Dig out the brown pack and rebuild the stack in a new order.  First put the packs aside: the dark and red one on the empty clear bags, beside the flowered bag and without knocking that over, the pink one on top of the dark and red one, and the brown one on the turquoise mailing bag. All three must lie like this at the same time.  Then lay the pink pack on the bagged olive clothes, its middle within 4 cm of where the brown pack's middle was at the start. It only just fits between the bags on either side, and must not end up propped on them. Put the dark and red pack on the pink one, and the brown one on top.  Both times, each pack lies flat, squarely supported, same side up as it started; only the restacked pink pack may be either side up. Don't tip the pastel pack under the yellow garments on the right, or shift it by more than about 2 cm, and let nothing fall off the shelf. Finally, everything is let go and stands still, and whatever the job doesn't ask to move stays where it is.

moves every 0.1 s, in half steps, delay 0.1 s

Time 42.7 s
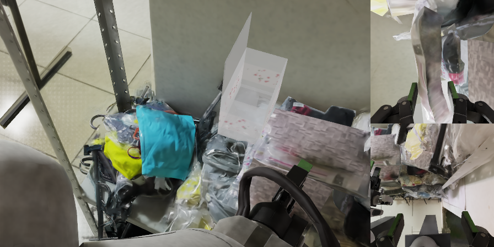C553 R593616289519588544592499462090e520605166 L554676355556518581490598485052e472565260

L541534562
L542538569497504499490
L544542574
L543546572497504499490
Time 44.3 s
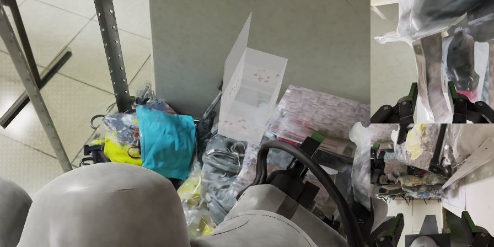C553 R593616289519588544592499462090e520605166 L564682373557516581490599488055e487577264

L475500434456502529519
L459508420462502526522
L444520412466502522513
L439534423475502517512e446446521
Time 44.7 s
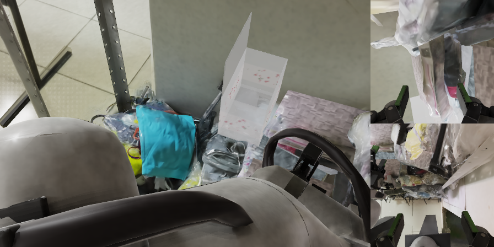C553 R593616289519588544592499462090e520605166 L563680365554534577481594473083e481569267

L432546423480500514500
L432550427484498513500
L434546432486498512500
L451536451489498510500
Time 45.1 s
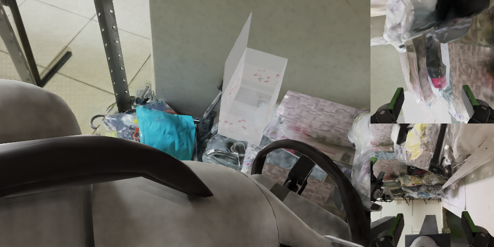C553 R593616289519588544592499462090e520605166 L556684355553543574476590465090e474562268

L458528461492498506500
L462524470492496506500
L464522473494498505500
L469520473494498505500
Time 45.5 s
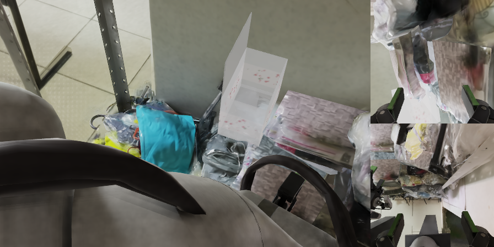C553 R593616289519588544592499462090e520605166 L551688349551546573474589462090e471561267

L472516476496498504500
L475514481496498504500
L478512482
L477512485
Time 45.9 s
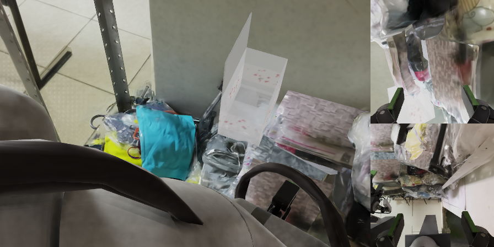C553 R593616289519588544592499462090e520605166 L548690345550548572472588460090e470560266

L477512485
L480510488
L485508492e496494509
L489506496e496494511
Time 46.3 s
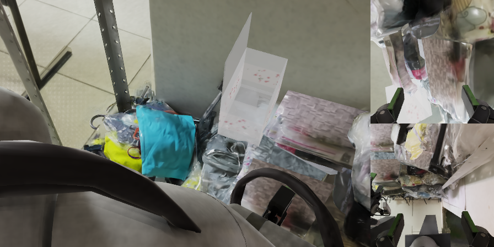C553 R593616289519588544592499462090e520605166 L546691343550549572472587460090e469560266

L490506498
L492508497
L492508497
L495508498
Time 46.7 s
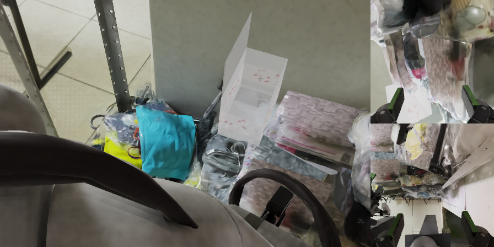C553 R593616289519588544592499462090e520605166 L545691343550549572472587460090e468559267

L496506500
L499504503
hold
hold
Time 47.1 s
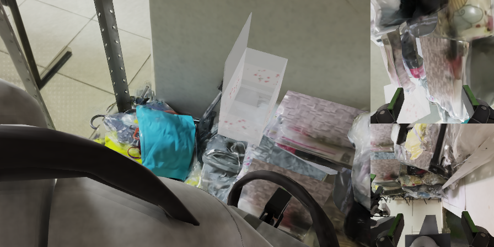C553 R593616289519588544592499462090e520605166 L545691343549549572472587459090e468559267

hold
hold
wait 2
L522484518501500497500
L542470535504500496500
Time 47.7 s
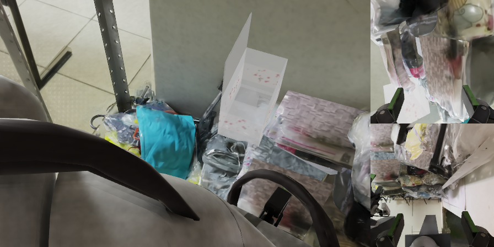C553 R593616289519588544592499462090e520605166 L545691343549550572472587459090e468559268

L552462545506502495500
L559456555509502495500
L561454559511504495500
L559458555511504495500
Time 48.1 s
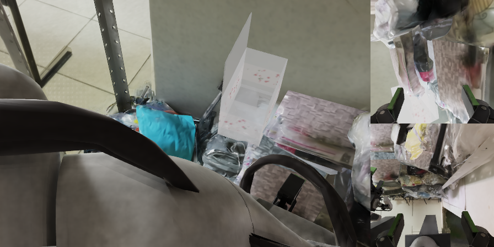C553 R593616289519588544592499462090e520605166 L551686349550546574475589461090e470559270

L559462560512504496500
L561466563512506496500
L551476552511506499500
L546484560509506500500
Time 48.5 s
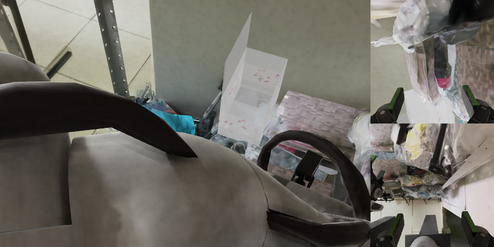C553 R593616289519588544592499462090e520605166 L559679357551540576479592466090e472560272

L546492564506506499500
L543500568504506500500
L542506569
L534516554
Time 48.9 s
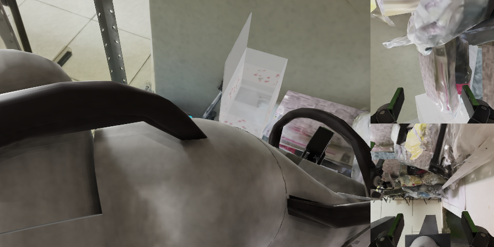C553 R593616289519588544592499462090e520605166 L565674368552535578480594471090e475562274

L531522538
L527526527
L526528520496504502500
L522528518496504502500
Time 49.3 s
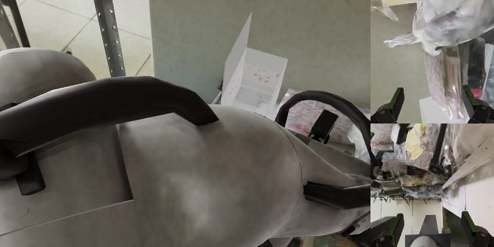C553 R593616289519588544592499462090e520605166 L568673375552534578481594472090e479564277

L520528517495504503500e531528504
L516528510495504503500e526524503
L511528504495504503500
L497528472493504504500
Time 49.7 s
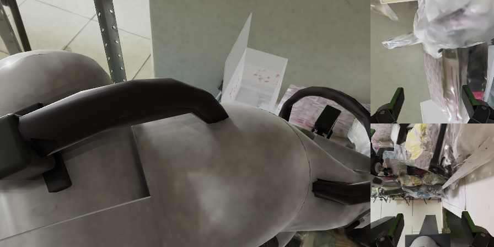C553 R593616289519588544592499462090e520605166 L570673378552533578481594472090e481566278

L486530442491506505500
L470534419488506508500
L455536402487504509500
L453528416488502506500
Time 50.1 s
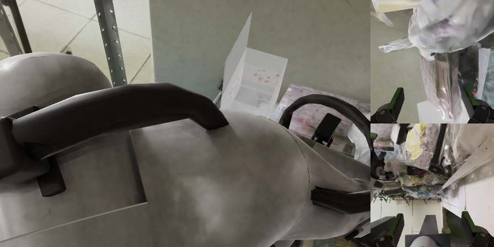C553 R593616289519588544592499462090e520605166 L569675372553536577479593471090e480565277

L441528424487500509500
L433528431485500510500
L428530433486500512500
L424532429484500513500
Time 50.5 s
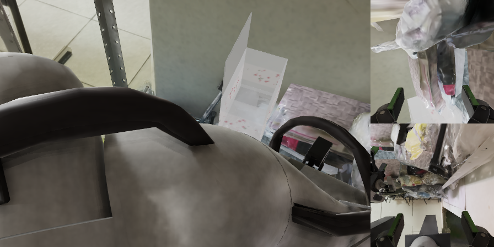C553 R593616289519588544592499462090e520605166 L564679363553540575477592467090e476562274

L420534426484500513500
L420536426482500514500
L420542426482500514500
L421546428480500513500
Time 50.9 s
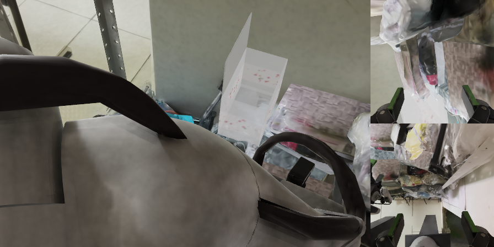C553 R593616289519588544592499462090e520605166 L553684352550548572472588461090e470558274

L434540441483500511500e468478516
L455552464481500512500
L475564481480500513500
L487582500479500515500
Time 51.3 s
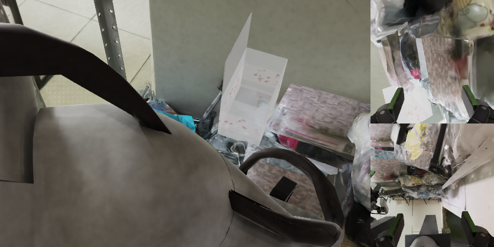C553 R593616289519588544592499462090e520605166 L546690345548556568468583455090e467556276

L493594517479500515500
L495598530480498514500
L492596533482498514500
L490588530484498513500
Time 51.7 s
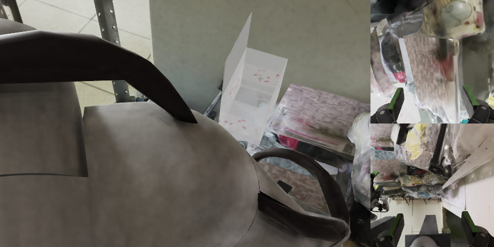C553 R593616289519588544592499462090e520605166 L545699347545564563464577448090e473559278

L490576521486500512500
L491568513488500511500
L490560507488500508500
L488552504490498507500
